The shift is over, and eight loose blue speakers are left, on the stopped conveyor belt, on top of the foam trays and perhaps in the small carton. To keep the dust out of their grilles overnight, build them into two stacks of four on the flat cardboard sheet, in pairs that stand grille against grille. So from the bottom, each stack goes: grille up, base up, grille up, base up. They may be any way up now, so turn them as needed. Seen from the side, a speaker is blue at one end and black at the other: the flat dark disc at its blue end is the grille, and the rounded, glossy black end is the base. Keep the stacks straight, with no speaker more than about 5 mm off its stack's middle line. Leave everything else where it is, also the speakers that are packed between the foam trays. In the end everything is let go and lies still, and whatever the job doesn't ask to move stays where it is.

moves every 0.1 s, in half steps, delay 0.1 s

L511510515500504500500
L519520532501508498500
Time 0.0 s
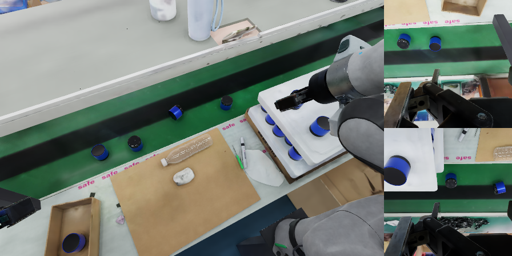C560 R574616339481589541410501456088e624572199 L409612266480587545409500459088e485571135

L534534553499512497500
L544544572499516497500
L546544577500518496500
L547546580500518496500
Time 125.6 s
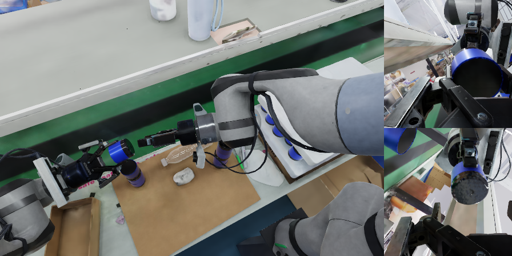C560 R465634315402509484501417444088e589546263 L455636311589477539545545423059e431558223

R498512506 L500490522510492496490
R498512506 L500490520510492498490
R498512506 L500490520510492498490
R498512506 L500492520510492498490
R498512506 L500492520510492498490
R498512506 L500492520510492498490
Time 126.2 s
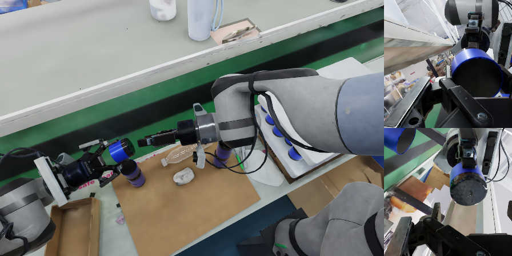C560 R465634315402509484501417444088e589546263 L455636311589477539545545423059e431558224

R495512502 L500492520510492498490
R494512500 L500492520510492498490
R493508497 L503494514508494497490
R492504499 L501496507505498498490
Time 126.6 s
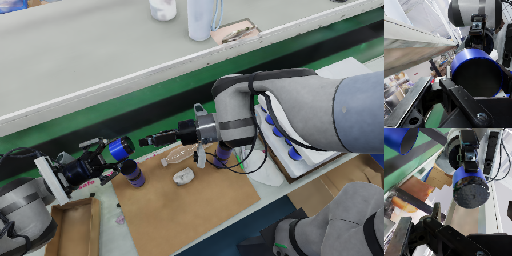C560 R465635316402509484501417445088e588546263 L455636313588475540547547425059e431558224

R494500500
R494498500 L496498500
R493498501 L496498500
R494498500 L496498500
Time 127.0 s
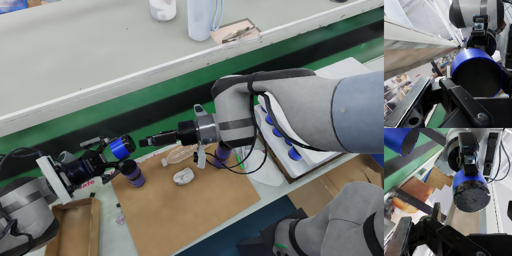C560 R465635316402509484501417445088e588546264 L456635314588474540548547426059e431559225

R494498500
R494498500
R494498500
R494498500
R493498501
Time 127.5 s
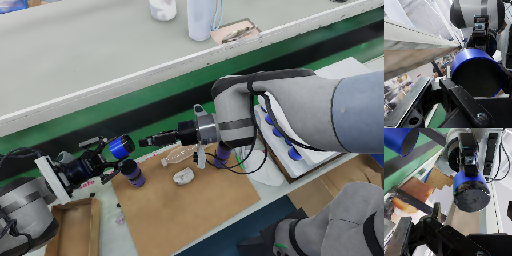C560 R465635316402509484501416445088e588546264 L455635314588474540548548426059e431559225

R495498502
R497500503
R497500503
R497502503
R491500501
R486500496
R484500498
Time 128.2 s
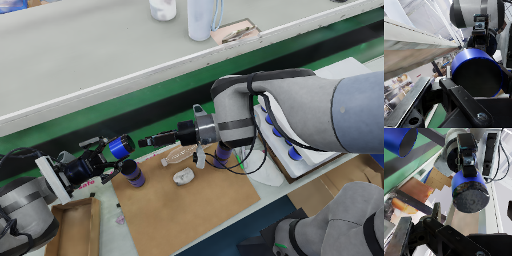C560 R465635315402509484501416446088e588546264 L455635314588474540548548426059e431559225

R481502499
R478502500
R480504502
R478506502
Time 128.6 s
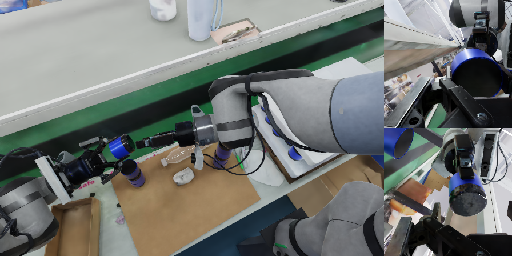C560 R463634314402508483502416446088e588546264 L455635314588474540548548426059e431559225

R475508503
R477508503
R475510503
R473510502
